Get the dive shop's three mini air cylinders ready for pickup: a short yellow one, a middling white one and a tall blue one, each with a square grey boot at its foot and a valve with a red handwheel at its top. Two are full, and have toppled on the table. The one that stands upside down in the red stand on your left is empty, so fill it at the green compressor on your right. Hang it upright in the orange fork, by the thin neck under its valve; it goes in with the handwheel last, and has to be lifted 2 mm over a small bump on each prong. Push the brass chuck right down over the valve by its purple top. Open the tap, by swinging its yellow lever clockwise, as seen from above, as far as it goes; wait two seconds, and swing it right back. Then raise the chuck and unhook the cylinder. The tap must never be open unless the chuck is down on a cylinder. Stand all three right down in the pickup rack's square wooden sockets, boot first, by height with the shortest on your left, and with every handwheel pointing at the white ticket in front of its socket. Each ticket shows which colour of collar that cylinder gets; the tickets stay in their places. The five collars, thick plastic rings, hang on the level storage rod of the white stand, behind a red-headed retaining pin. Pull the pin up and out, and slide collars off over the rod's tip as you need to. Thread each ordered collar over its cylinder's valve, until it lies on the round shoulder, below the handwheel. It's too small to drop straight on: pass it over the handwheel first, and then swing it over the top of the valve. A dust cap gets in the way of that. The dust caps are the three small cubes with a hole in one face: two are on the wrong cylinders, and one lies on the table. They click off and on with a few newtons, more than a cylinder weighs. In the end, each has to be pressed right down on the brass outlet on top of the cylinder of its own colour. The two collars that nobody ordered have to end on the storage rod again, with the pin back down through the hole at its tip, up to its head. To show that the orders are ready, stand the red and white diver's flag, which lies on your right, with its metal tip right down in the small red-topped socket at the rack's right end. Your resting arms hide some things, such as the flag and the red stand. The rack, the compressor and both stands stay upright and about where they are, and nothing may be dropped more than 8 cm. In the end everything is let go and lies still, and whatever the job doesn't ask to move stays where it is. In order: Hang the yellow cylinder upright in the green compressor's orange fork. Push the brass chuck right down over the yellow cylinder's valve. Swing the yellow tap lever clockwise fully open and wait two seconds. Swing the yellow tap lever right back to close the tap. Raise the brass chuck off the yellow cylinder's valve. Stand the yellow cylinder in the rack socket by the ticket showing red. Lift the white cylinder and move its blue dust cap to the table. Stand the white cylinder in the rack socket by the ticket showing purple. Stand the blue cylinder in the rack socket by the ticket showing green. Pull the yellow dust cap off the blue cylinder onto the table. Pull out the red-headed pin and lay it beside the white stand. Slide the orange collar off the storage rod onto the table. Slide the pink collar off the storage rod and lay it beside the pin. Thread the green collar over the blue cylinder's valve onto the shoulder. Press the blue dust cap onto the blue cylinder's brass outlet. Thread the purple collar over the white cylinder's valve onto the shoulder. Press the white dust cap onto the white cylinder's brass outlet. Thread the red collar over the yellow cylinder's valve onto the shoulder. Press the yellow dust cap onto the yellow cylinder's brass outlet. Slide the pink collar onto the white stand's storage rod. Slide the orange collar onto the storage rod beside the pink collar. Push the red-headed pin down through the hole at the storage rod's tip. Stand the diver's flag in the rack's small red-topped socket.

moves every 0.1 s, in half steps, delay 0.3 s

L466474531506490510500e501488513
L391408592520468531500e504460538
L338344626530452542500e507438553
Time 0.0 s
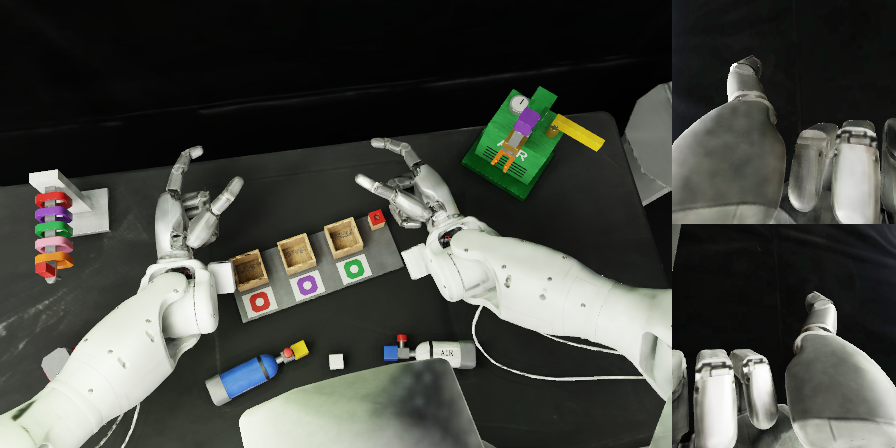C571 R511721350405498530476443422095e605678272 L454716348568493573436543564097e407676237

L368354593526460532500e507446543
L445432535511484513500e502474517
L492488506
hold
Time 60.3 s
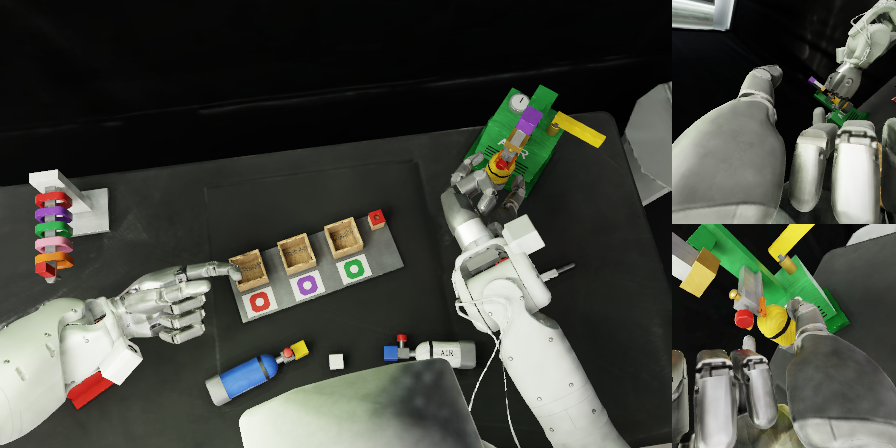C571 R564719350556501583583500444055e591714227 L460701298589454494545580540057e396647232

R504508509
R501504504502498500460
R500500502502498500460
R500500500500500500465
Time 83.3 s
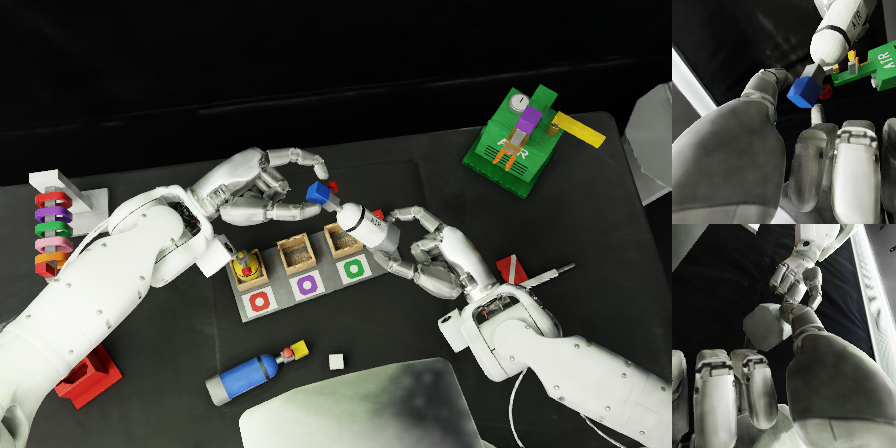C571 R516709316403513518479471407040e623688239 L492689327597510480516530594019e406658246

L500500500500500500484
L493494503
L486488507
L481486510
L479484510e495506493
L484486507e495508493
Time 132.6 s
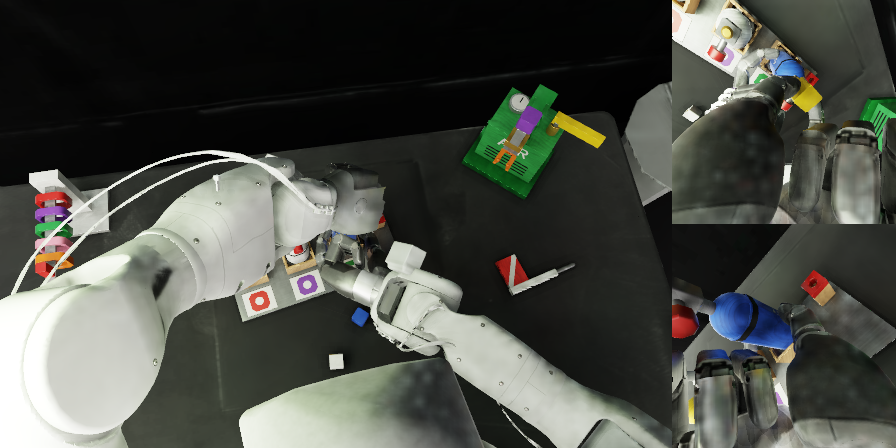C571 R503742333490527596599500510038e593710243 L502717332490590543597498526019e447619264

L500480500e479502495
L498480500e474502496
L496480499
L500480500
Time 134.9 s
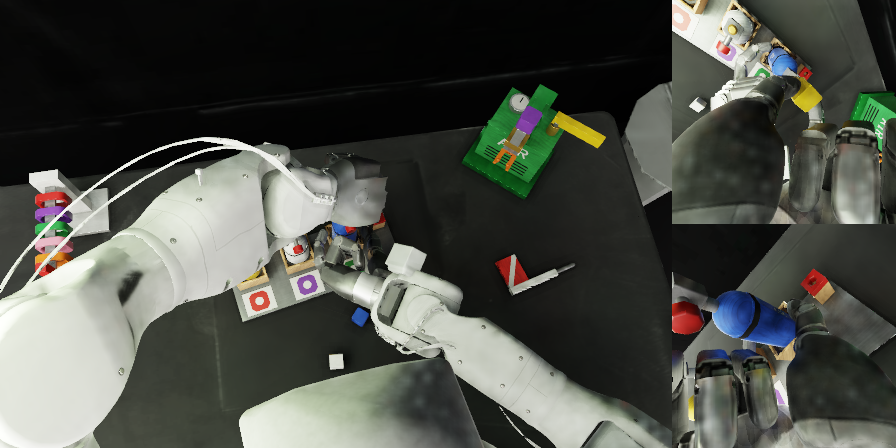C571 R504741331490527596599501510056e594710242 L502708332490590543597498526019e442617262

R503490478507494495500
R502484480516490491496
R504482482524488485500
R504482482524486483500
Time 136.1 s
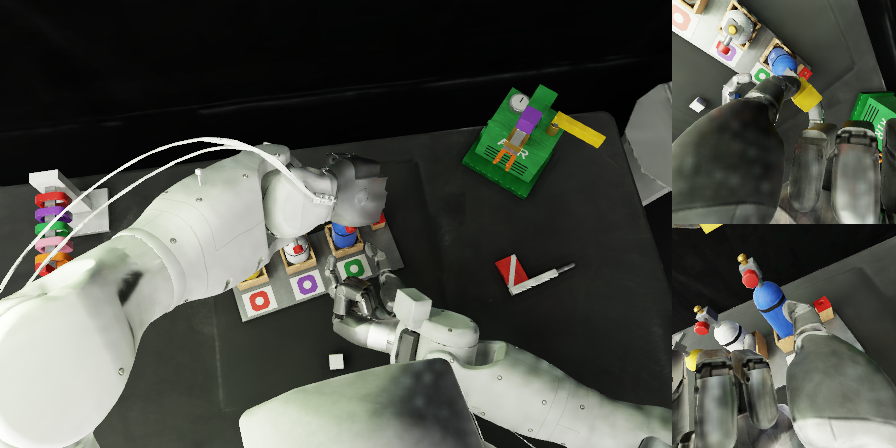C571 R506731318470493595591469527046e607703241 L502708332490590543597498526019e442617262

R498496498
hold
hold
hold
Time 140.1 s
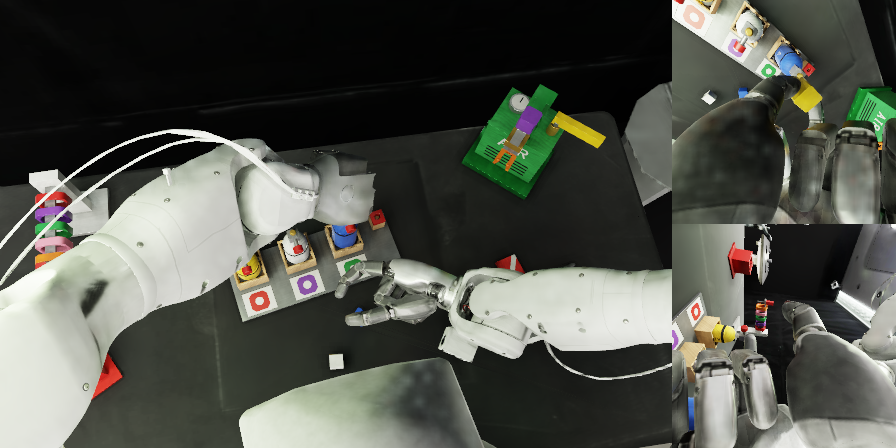C571 R504721295411517458524438425046e608648278 L498701329494591541597495526019e437613258

hold
L495518478490498490490e484508498
L485556423469490464490e444530492
L477582366448476439490e408554479
L481572346439466425490e395566466
L489542366446462428490e406564460
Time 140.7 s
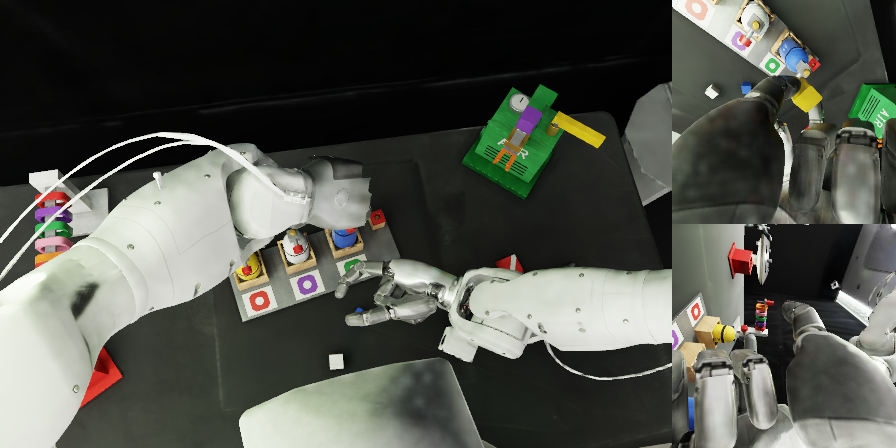C571 R504721295411517458524438425046e608648278 L496709317509596525593482533019e428618256

L494516419468470452490e440542468
L496504470488486481490e477516485
L499500496
hold
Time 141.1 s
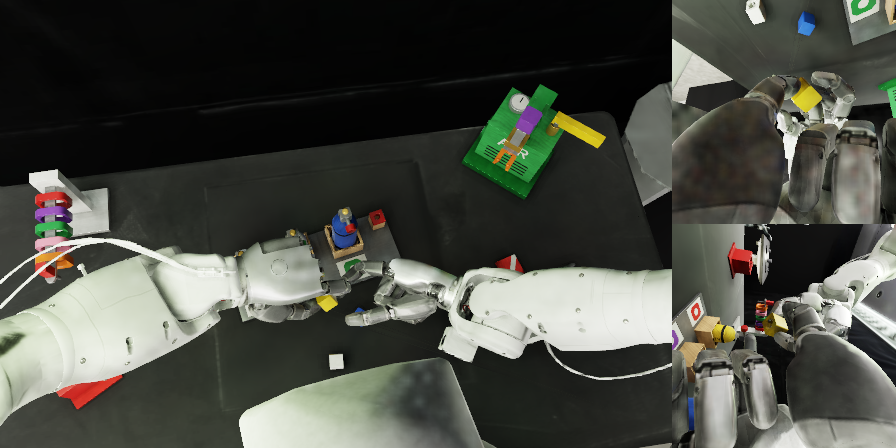C571 R504721295411517458524438425046e608648278 L494717295546589502571462559019e415626251

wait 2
R492498498
R486496499
R486498499
R492498500e508516494
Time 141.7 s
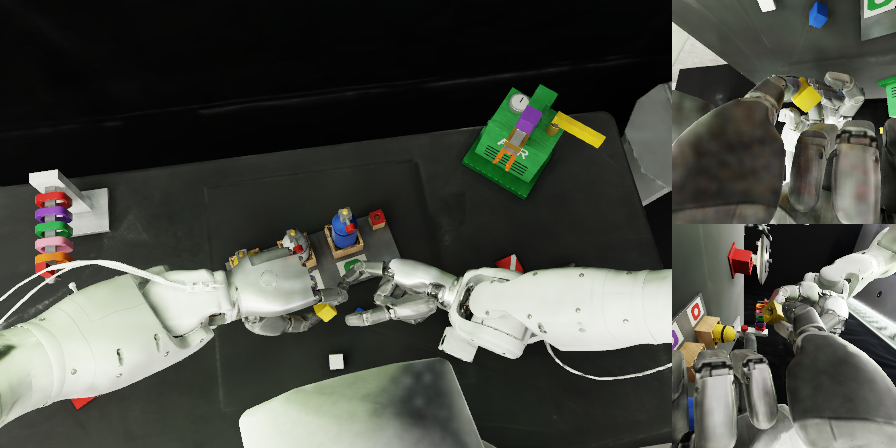C571 R503721294411516458524438425046e608648278 L494717294547588502570462561019e413628250

R492498500e510518492
R492498500
R490498498500500502500
R490498498
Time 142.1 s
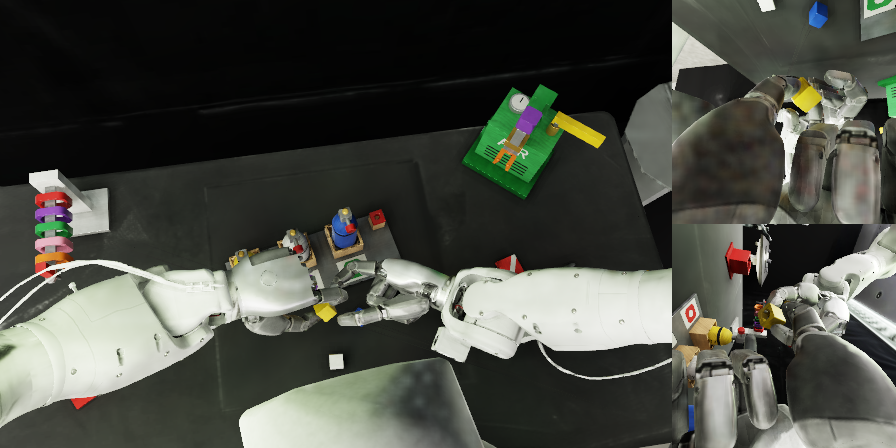C571 R501720294411516458524438425046e608650279 L494717294547588502569462561019e413628250

R492498500
R494500501
R494500501e505512495
R494498501e508514494
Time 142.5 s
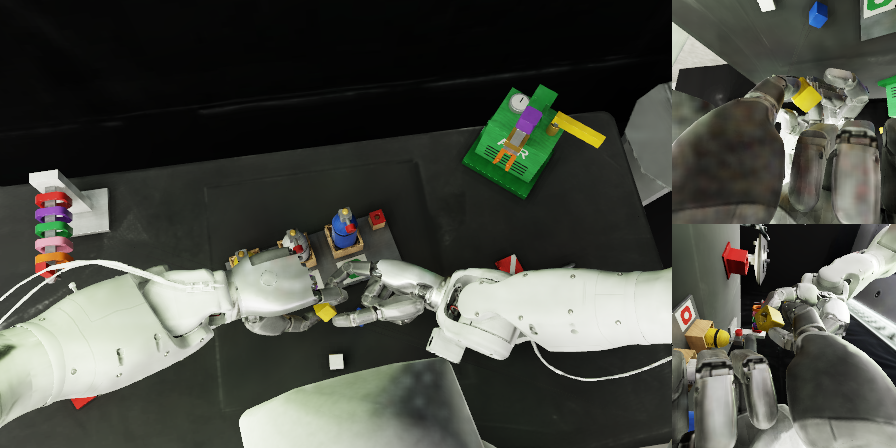C571 R499719294411515458524438426046e607651279 L494717294547588502569462561019e413628250

R494500501
R494500499
R494500501
R494498501
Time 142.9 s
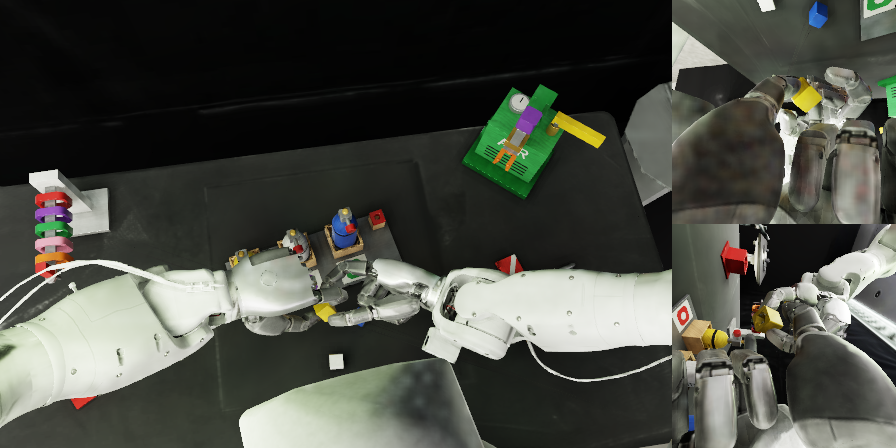C571 R497719294411515458525438426046e608652278 L494717294547588502569462561019e413628250

R496500501
R496500499
R494498501
R494498501
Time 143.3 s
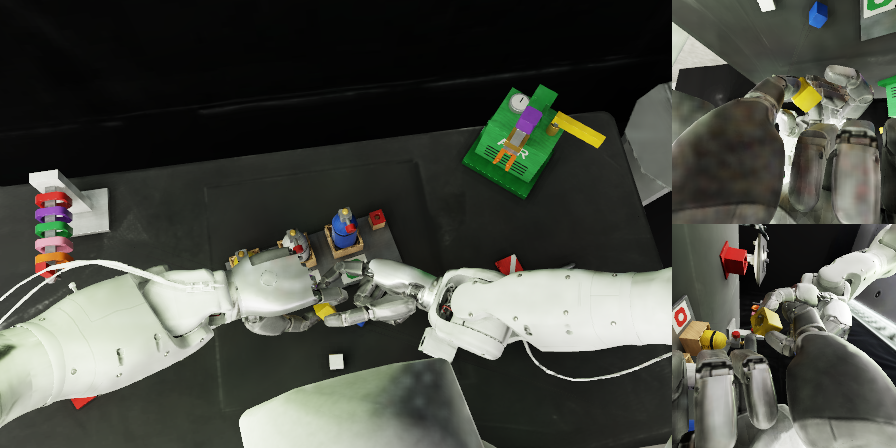C571 R496719294411515458524438426046e607653279 L494717294547588502569462561019e413628250

R494500501
hold
R500500500500502500460e505508495
R500500500500502500460e507508495
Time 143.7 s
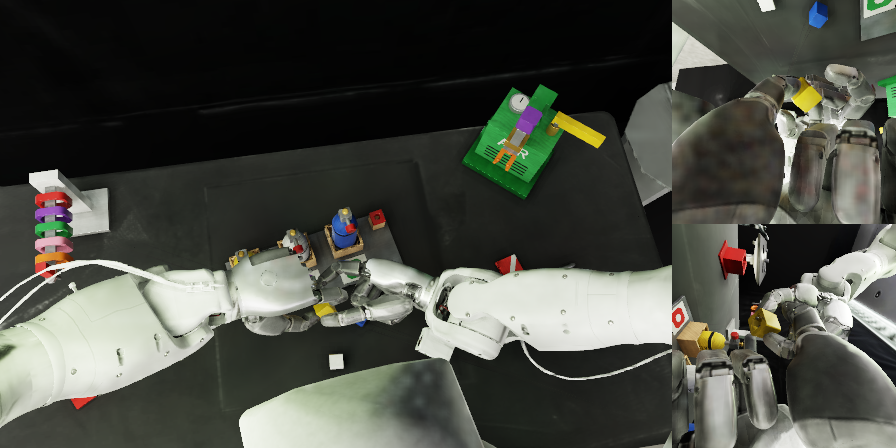C571 R495718294411515458525438426046e607653279 L494717294547588502569462561019e413628250

R500502500500500498483
R500502500500500498483
R502502500500500500483
hold
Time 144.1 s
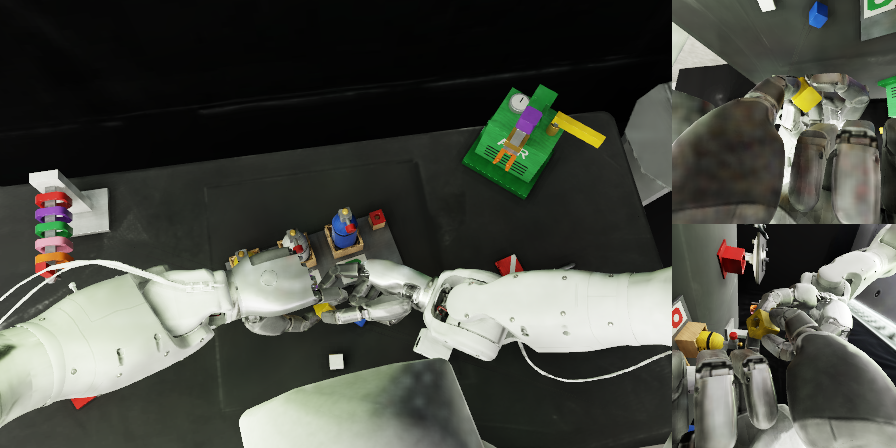C571 R495718294410515458524438425019e607653279 L494717294547588502569462561019e413628250

hold
hold
hold
L500500500500500500523
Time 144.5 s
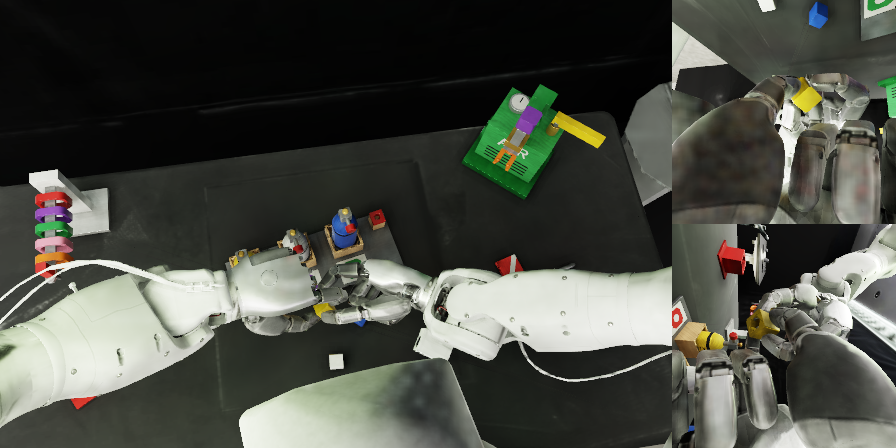C571 R495718294411515458525438425019e607654279 L494717294547588502570462561019e413628250

L500500500500500500523
L500500500500500500518
hold
hold
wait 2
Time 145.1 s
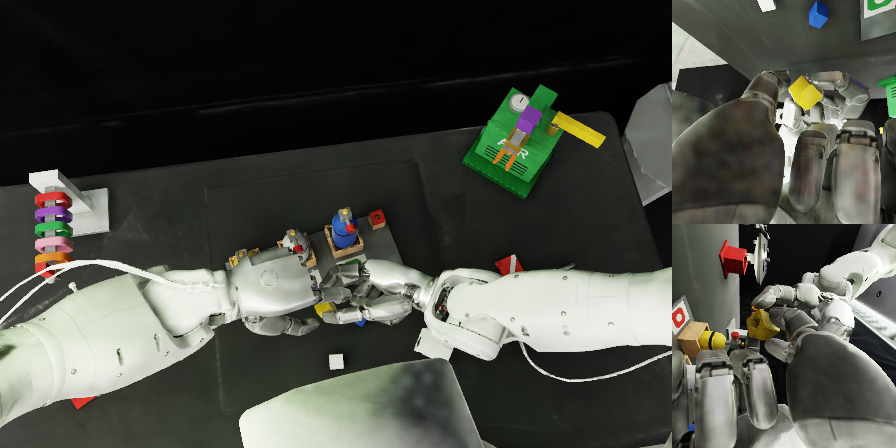C571 R495718294410516458524438425019e607654279 L494717294547588502570462561037e413628250

L496490501
L490482500
L488480499
L488480499
L488480499
L490480500
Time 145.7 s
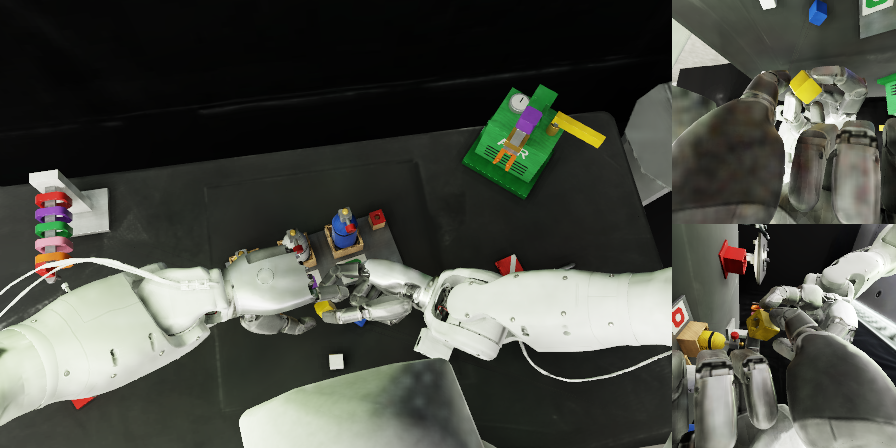C571 R495718294410516458524438425019e607654279 L493714294547588502570462561037e411626248

L490480500
L488480499
L492488500
hold
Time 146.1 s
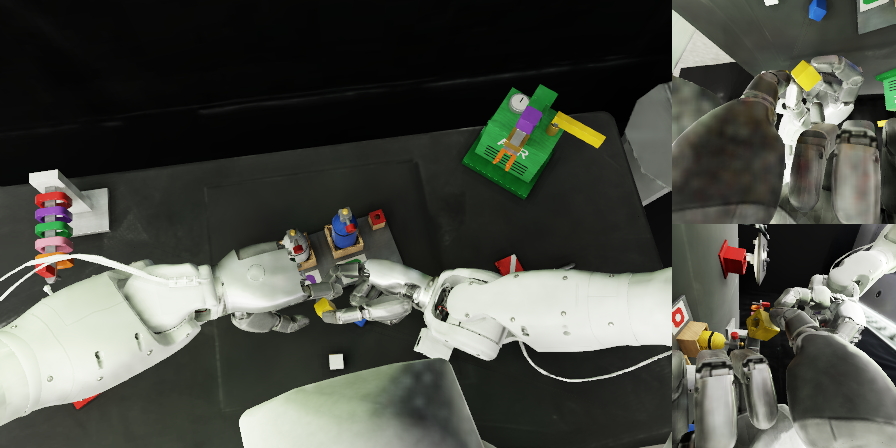C571 R495718294410515458524438425019e607654279 L490710294547588502570462561037e410624245

hold
hold
L445528508497486505500e482508482
L322590509487460520500e446528441
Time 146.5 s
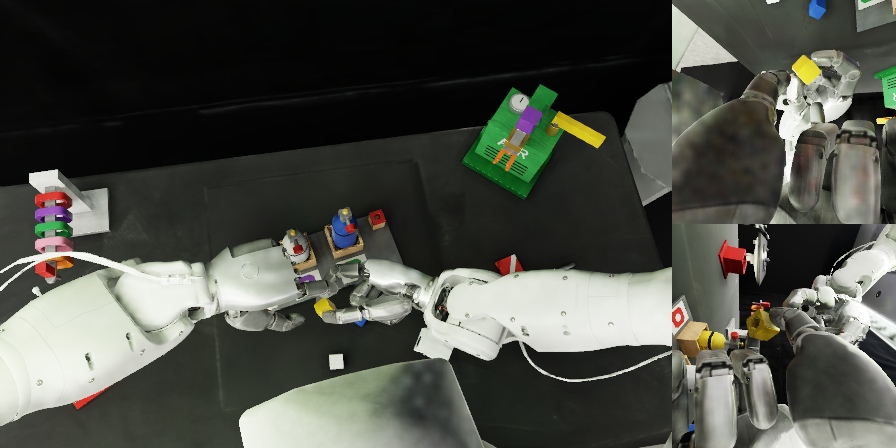C571 R495718294410515458524438425019e607654279 L489708294547588502570462561037e406624241

L241636477475444527500e424546409
L294614451477454519500e444540422
L413550468490480506500e477520464
L485508495
hold
